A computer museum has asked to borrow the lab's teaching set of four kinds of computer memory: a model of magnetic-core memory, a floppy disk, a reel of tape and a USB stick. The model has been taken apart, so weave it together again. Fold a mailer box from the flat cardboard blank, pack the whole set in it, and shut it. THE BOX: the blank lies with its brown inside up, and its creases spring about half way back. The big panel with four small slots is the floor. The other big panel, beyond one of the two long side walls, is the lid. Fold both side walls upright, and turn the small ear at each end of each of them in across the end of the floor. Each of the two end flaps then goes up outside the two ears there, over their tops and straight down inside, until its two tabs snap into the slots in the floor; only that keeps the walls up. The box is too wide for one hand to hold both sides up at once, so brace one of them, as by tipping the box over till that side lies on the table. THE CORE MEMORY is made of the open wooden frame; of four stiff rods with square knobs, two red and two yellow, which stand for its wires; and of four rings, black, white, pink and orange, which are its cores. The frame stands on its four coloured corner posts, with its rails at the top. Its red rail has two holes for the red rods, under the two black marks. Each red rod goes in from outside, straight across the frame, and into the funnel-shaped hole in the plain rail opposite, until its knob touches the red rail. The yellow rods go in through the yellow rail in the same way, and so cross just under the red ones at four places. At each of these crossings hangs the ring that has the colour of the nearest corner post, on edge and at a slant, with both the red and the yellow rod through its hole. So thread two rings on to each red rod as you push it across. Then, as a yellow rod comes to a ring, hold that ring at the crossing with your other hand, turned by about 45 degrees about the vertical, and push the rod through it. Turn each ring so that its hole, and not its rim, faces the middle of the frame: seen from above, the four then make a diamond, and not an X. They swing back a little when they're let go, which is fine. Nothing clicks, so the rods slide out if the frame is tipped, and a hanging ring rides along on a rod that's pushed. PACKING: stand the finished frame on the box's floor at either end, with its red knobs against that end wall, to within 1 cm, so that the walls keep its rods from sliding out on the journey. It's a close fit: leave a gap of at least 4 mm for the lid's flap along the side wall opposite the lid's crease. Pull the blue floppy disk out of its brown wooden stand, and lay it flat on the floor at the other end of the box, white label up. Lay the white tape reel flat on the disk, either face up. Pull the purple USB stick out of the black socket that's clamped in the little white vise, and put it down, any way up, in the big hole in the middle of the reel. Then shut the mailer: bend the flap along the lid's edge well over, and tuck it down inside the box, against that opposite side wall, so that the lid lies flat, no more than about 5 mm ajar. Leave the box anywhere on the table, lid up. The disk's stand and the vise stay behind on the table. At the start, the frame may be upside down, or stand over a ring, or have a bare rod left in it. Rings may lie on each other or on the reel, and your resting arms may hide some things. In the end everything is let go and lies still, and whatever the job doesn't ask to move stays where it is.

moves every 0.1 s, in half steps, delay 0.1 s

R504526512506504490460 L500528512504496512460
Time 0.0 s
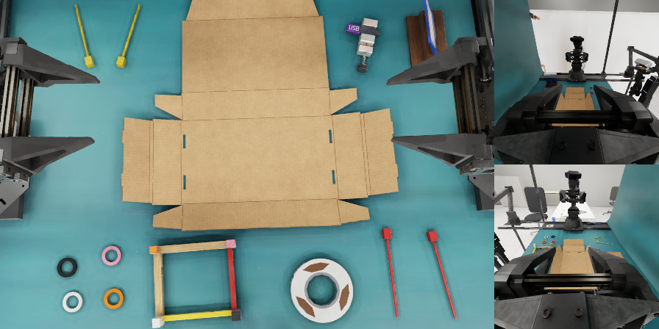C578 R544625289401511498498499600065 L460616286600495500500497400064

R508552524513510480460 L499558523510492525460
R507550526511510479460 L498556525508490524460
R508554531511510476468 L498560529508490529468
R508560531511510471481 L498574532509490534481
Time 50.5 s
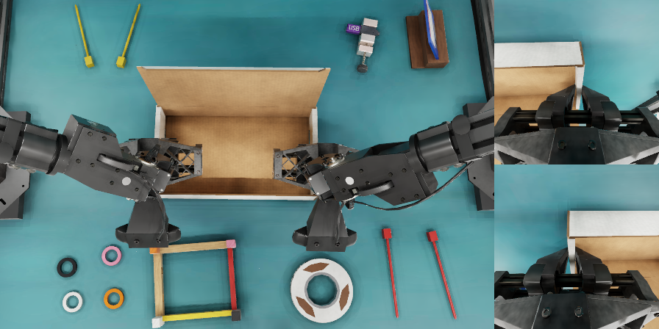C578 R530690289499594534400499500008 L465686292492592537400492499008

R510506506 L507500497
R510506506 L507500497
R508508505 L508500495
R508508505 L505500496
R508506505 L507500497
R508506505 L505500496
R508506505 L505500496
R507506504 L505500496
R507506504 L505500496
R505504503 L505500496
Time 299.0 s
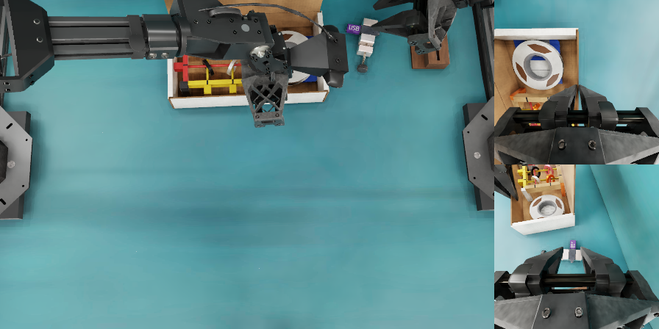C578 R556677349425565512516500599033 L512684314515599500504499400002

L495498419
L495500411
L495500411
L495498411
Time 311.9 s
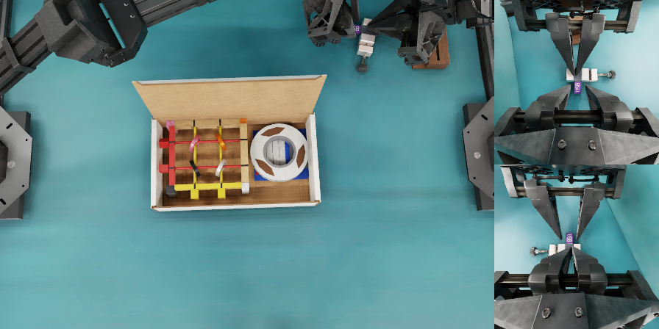C578 R556687350426565518522498597000 L552688349563576486478499402029

R499506490 L499516502
R500506493 L499508502
R500506493
R499506490
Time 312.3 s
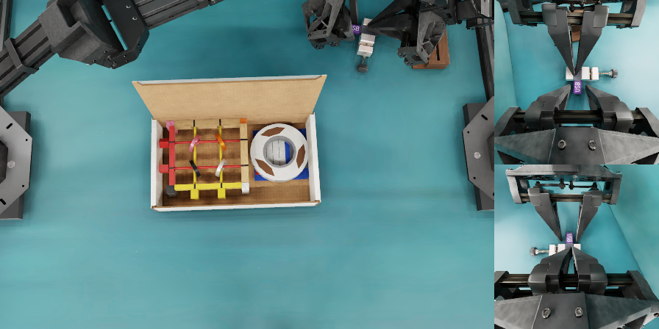C578 R556687350426565518522499597000 L552690349563576485479499402029

R500506493
R501506491 L500502500502500501471
R501506491 L500502500502500501471
R500506493 L499504502502500501484
R500506493 L498504499500502500487
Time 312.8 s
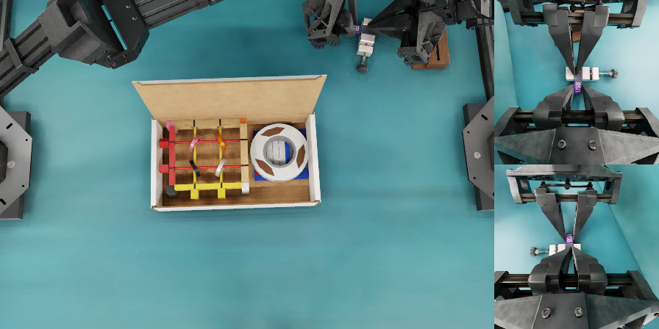C578 R556687350426565518523499597000 L552690349563576485479499402014

R500504493 L499504497500500500487
R500504493 L500502500500500500487
R500504493 L494500501
R500504493 L486502503
R500504493 L481502504
R500504493 L476500504
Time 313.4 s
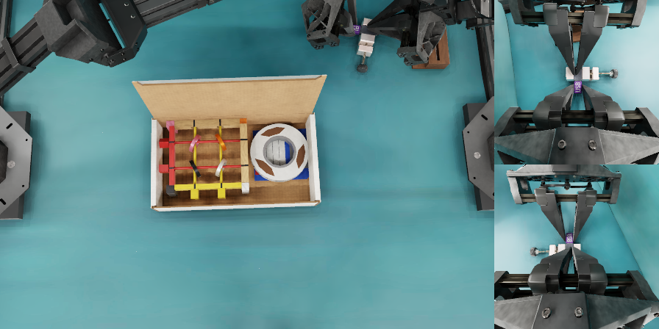C578 R556687350426565518523499597000 L551690349564575486479500402014

R502504494 L471500508
R502504494 L471500508
R500504496 L480498506
R500504496 L482484505
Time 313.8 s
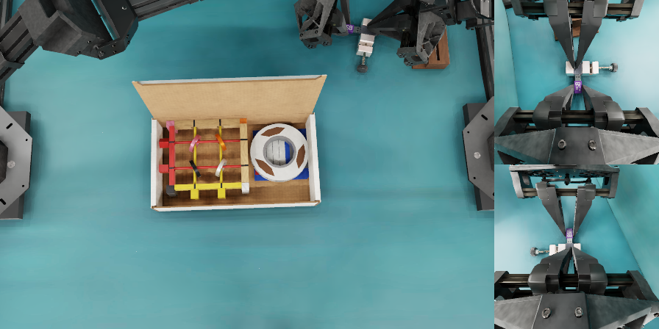C578 R556687350426565518522499597000 L548691350563576486479499402014

R500504496 L487466506
R500504496 L490468505
R500504496 L494470506
R499504494 L498474503
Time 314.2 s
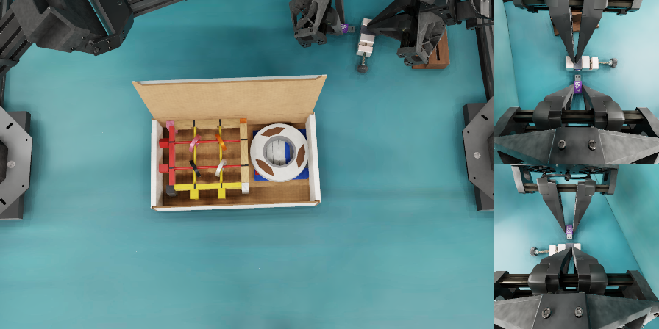C578 R556687350426565518522499597000 L546690350562577485479498402014

R500504496 L497478501
R499504494 L499478502
R500504496 L499478502
R500504496 L499482502
R499504494 L499488502
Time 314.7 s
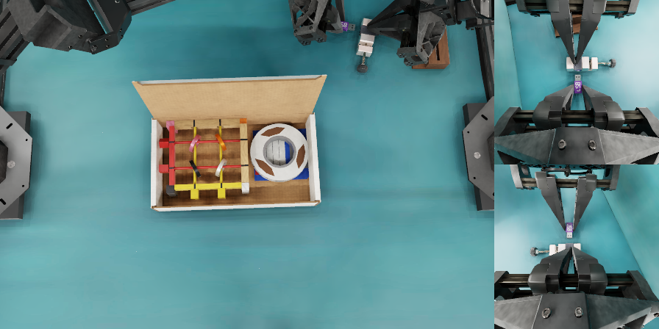C578 R556687350426565518522499597000 L546688350563577485479499402014

R499504494 L500496500
R499504494
R500504496
R500504496
R499504494
R499470483501492498500 L478464479502498504490
R498438470503488495500 L455428459506494509490
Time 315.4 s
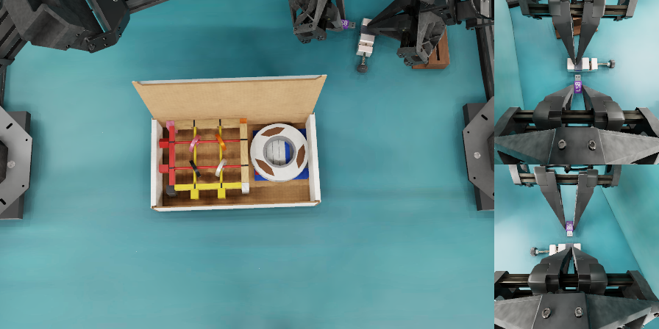C578 R556687349426565517522499598000 L545687350562577486479499402014

R496438462510480492500 L453412451509494508490
R497458460515476491500 L461424447507496507490
R497476456514474490500 L463442446506498509490
R498482473509484494500 L474468462503498507490
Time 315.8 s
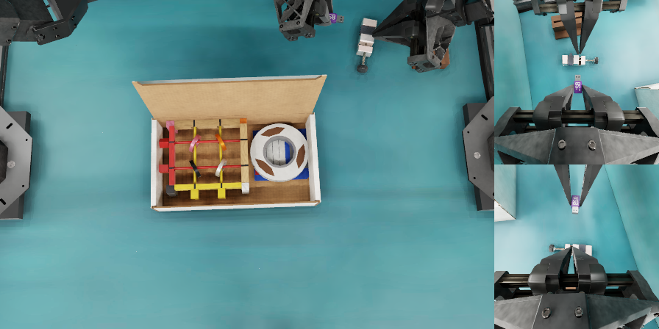C578 R556680341429569510509495599000 L536672345560580491483502401014

R497484472509484494500 L475464468504498505490
R498482466511482493500 L468462465505496508490
R496480457513476491500 L465448459506496509490
R497484472509484494500 L478466464505498508490
